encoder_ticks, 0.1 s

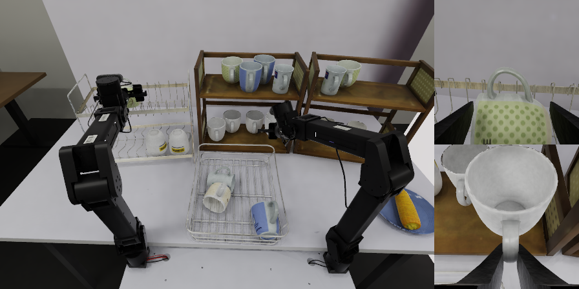R joints 26 90 69 -22 21 18, 417 -168 143, 77 -2 -64, -2 -100 0, 13. L joints 14 81 67 7 2 1, 455 409 308, 97 20 -11, 20 -98 -1, 75. Camera -322 50 704, 76 2 -65, 2 -100 0
2340,3069,2833,1794,2290,2256,13,2204,2965,2814,2125,2074,2059,75

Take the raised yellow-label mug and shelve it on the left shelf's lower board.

2340,3069,2833,1794,2290,2256,0,2204,2967,2822,2129,2068,2067,74
